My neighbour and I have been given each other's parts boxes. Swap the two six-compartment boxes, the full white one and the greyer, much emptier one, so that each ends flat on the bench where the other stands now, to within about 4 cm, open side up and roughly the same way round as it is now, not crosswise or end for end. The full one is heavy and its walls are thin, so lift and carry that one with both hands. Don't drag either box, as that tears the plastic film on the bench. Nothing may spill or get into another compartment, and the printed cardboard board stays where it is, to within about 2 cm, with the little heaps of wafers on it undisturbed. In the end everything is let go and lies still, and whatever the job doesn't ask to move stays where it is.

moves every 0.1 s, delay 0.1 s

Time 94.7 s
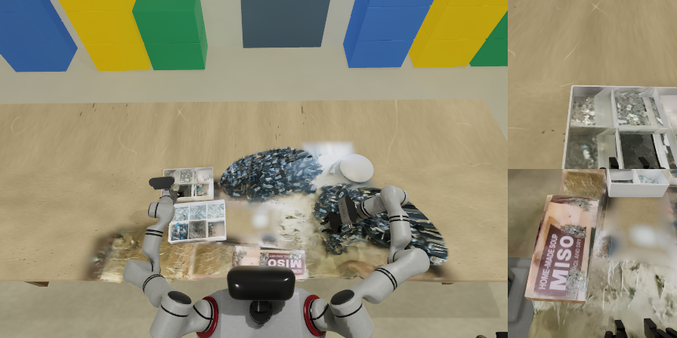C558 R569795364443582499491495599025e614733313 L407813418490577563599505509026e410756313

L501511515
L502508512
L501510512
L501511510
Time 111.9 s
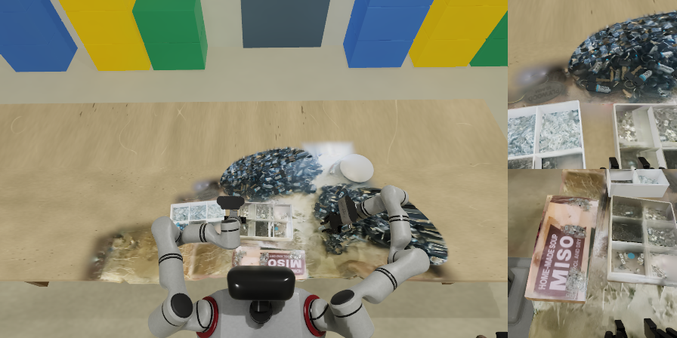C558 R569795364443582499491495599025e614733313 L479795376497587550600505496026e431735337

hold
hold
hold
hold
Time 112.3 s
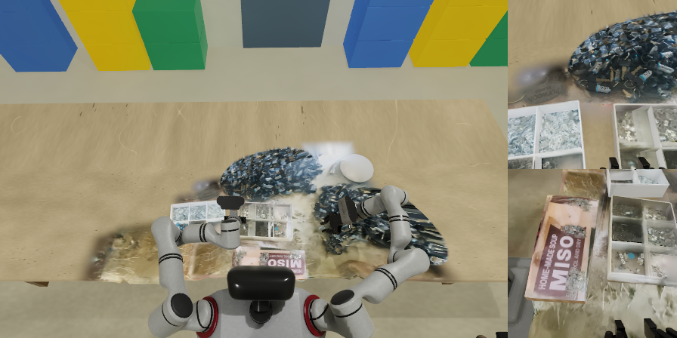C558 R569795364443582499491495599025e614733313 L479795376497587550600505496026e431735337

hold
hold
hold
hold
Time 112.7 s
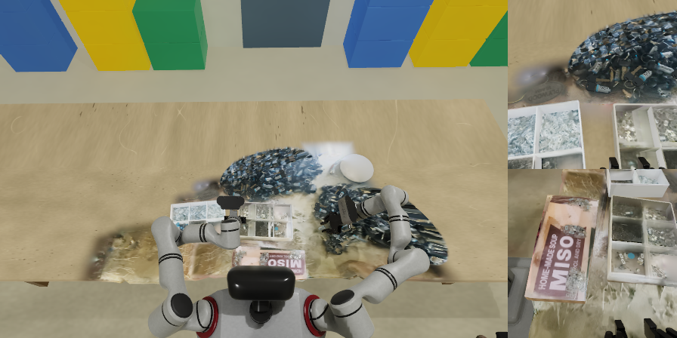C558 R569795364443582499491495599025e614733313 L479795376497587550600505496026e431735337

hold
hold
hold
hold
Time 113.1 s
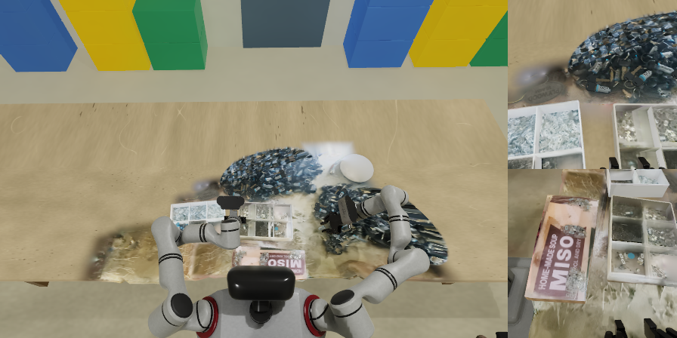C558 R569795364443582499491495599025e614733313 L479795376497587550600505496026e431735337

done
